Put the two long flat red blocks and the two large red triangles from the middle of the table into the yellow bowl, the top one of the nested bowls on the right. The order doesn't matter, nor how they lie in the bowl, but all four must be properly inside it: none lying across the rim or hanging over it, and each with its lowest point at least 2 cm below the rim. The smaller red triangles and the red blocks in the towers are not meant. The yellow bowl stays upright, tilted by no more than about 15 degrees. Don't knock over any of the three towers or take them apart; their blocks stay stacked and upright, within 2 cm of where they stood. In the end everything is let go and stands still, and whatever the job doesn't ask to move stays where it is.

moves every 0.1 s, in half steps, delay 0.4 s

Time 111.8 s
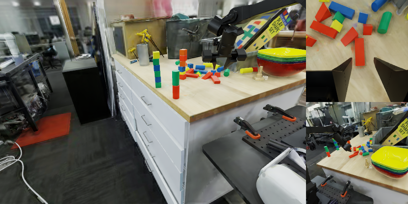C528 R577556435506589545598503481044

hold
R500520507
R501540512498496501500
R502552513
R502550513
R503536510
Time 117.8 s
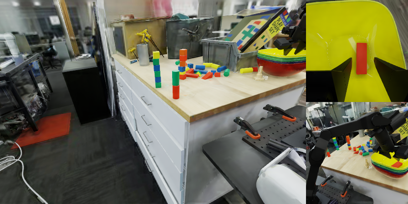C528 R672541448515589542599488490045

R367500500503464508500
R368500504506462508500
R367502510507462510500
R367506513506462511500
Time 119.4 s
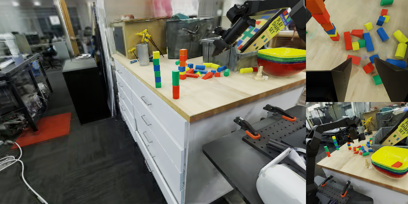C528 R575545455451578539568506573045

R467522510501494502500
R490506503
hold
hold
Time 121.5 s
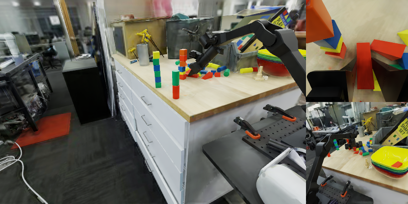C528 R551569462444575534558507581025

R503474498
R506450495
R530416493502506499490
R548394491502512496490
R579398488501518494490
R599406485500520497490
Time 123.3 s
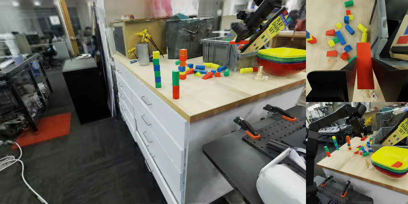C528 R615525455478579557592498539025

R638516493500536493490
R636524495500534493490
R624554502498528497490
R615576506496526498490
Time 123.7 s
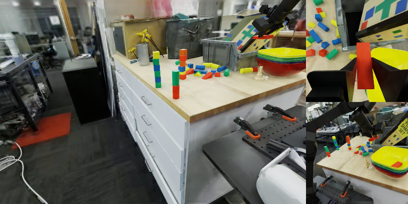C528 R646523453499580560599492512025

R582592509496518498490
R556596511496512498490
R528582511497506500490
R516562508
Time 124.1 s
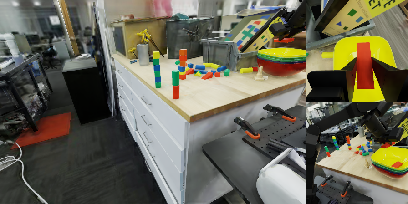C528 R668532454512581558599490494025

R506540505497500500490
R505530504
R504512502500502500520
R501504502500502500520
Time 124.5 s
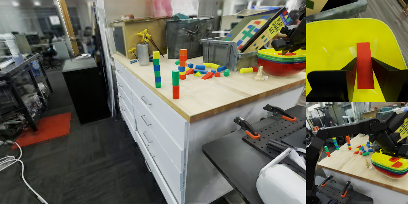C528 R675549455516582556599489489025

R498502501498500501519
hold
hold
hold
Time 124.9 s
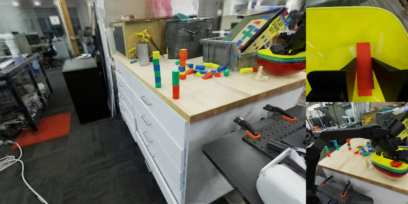C528 R675553456516582555599489489045

hold
hold
R495470494500502500500
R490438487500506503500
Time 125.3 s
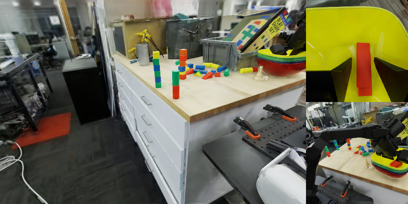C528 R675552456516583554599489489045

R470418483499514508500
R450410483498520511500
R415434484496522515500
R395456487496524518500
R371490492496528521500
R367500493496530521500
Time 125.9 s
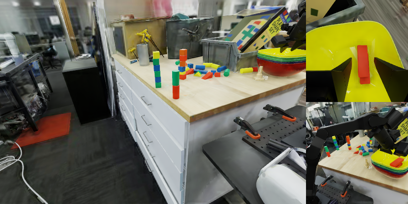C528 R668536453516584552598494479045

R364512492496534518506
R365516494496536515506
R366518496498536514509
R365518494501536514500
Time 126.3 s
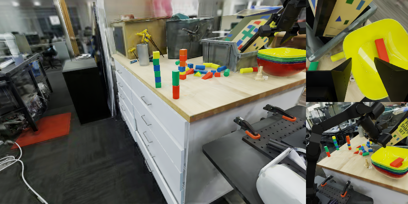C528 R646533453515587547593503463045

R366522496504534512505
R366526496506532508500
R368532497508528507500
R369540499508526507500
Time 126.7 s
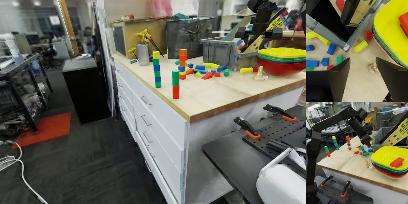C528 R618536452518589541580510441055

R380554503508522507500
R389566506508516507500
R419568509504508502500
R442562509
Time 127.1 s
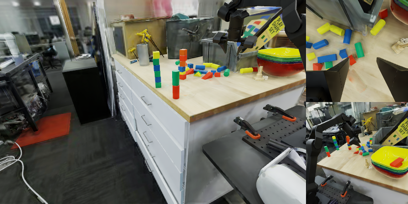C528 R592542451523588541567517427056

R474532505
R494512502
hold
hold
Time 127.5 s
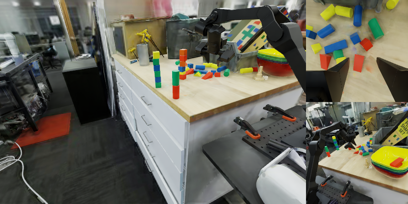C528 R575554452525587542561520423056

hold
hold
hold
R501518504496504498500
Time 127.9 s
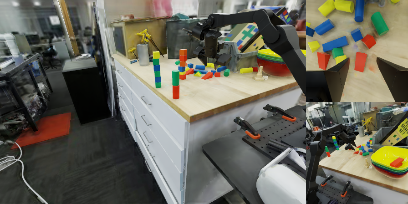C528 R574556453525587542560520423056

R503540508493508498500
R506546511494506499500
R506544511
R504534509
R502526506
R501516504
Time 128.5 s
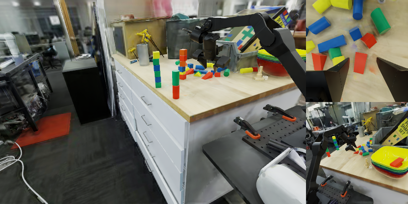C528 R575563454528588539558517420056

R501510504
R501504502500500500460
R502506499499500498460
R500504500500500500460
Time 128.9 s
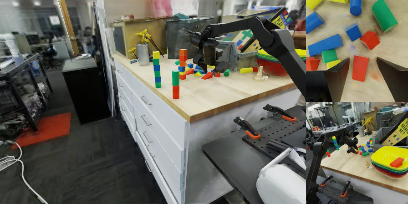C528 R575567455527588539558517420056

R498502501500500500472
R500502500500500500472
R499502498500500500472
hold
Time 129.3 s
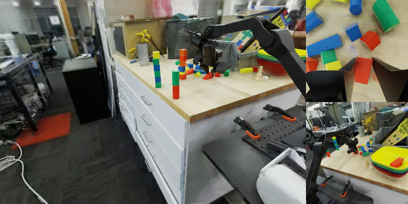C528 R576568455527588539558517420028

R503478498504500502490
R508454497508498504490
R536420498506496505490
R562406499502494506490
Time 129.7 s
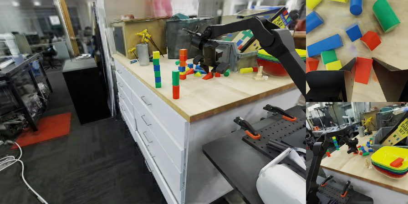C528 R576567455527588539558517420028

R593406497499492506490
R605414496501490504490
R617424499505488504490
R620432500508488504490
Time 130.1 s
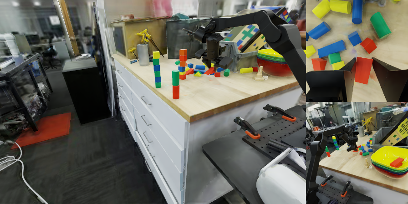C528 R584553455523588542559521422028

R623440500510486503490
R622440503512484499490
R626442505514482495490
R630446507515484494490
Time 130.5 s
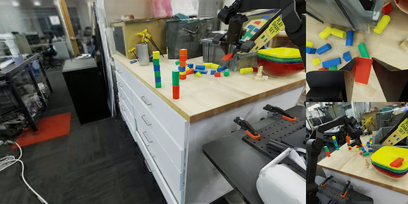C528 R604540455517588545564525427028

R631454511516484491490
R631460514514484489490
R620482512509486488490
R610500512507490490490
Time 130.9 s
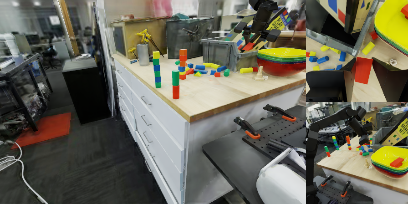C528 R633528456512583554573530438028

R580540517501488492490
R560570520500484493490
R534592519496482495490
R520602517495480496490
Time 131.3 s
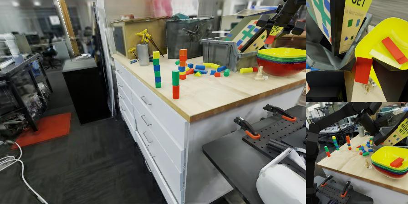C528 R654526458512579560579529446028

R508580511488486501490
R502560506482490506490
R502532503485496506490
R501522504486500505490
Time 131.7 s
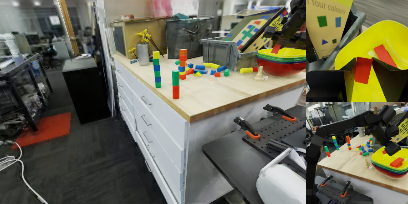C528 R663543461507580560585526455028

R500512503492500503518
R501502502498500501518
R503498500502500499517
hold
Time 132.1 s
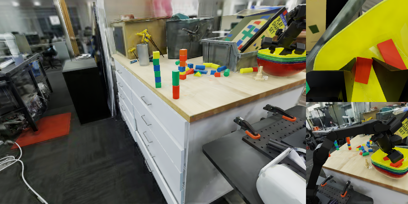C528 R663552462501586551586525456028

hold
hold
hold
hold
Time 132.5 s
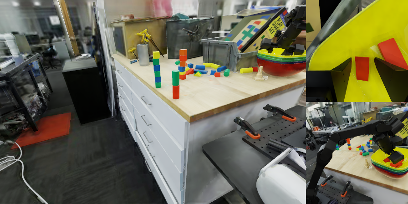C528 R663553462501587549586524456046

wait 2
R498474494505500496500
R494444489511498494500
R480416483512490493500
R462402479511484494500
R429410476508472494500
R408426477505466494500
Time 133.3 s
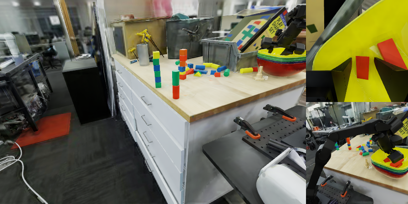C528 R662546461502584553587524458046

R386458478504458492500
R377476480507454492500
R372496484508450491514
R369508486508448491514
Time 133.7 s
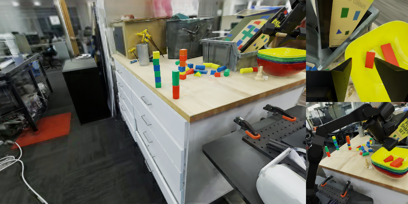C528 R648529456495581558595522477046

R370514490511448492519
R370516493512446493509
R371524502514446492516
R372530506516448491508
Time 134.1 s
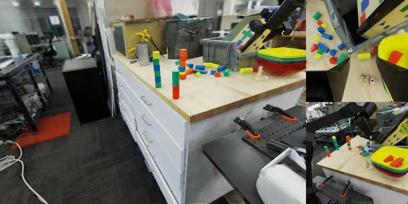C528 R623528452479579558598517512063

R380540520517452492510
R381546532518454494500
R396556548516460495500
R403562561515464496500
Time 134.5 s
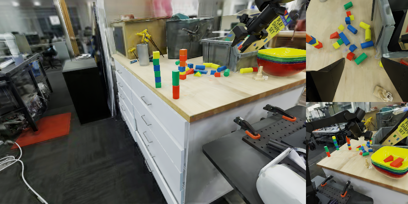C528 R598534452462574555587510548082

R415564567513470498500
R423564568513474498500
R437554553509482498500
R446544538504486499500
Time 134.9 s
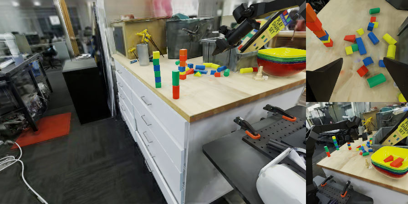C528 R578546462449570550571501570084

R470522517502494499500
R492506506
hold
hold
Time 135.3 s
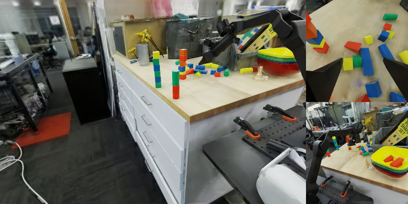C528 R567556471444568548563497578084

hold
hold
hold
R490514507
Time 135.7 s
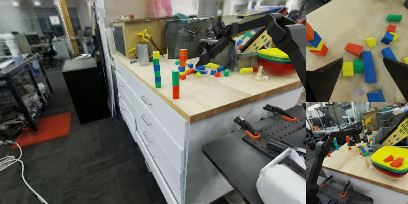C528 R566557471444568547562496578084

R485526516
R476534521500498500500
R474538522
R479536518
R484530515
R490522510
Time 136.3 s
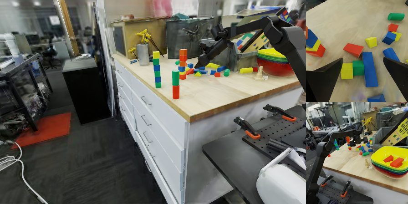C528 R563561474444568547561496579084

R493516510
R488506514504500502500
R483498520507500502500
R481494524512502503500
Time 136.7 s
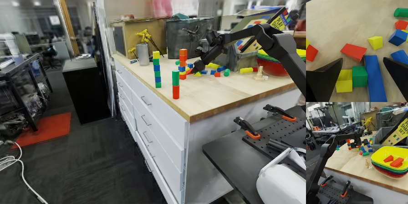C528 R559568477444568547561496579084

R479494526514504505500
R480494527516504505500
R482492529515504504500
R486490531517502502500
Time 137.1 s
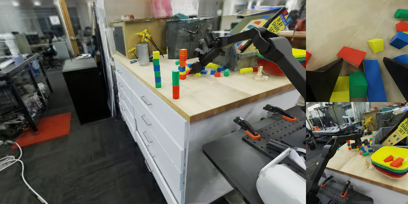C528 R557568481443565551562493578084

R491494532517504502500
R495494529517504502500
R498492527515504504500
R505478506508502501500
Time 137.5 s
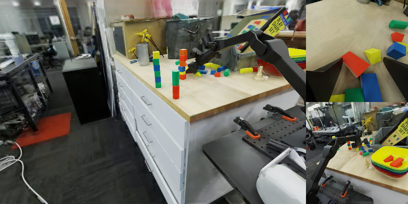C528 R553568485443558558564487576084

R512466486
R515454471497496500467
R517450467494492499467
R506464468489486498480
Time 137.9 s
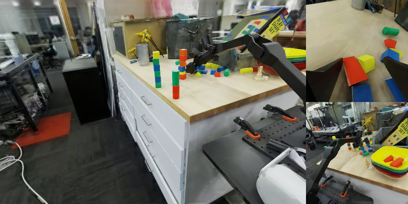C528 R553567490444552564565481573084

R497480470488484497500
R495490484492490499500
R497500492
hold
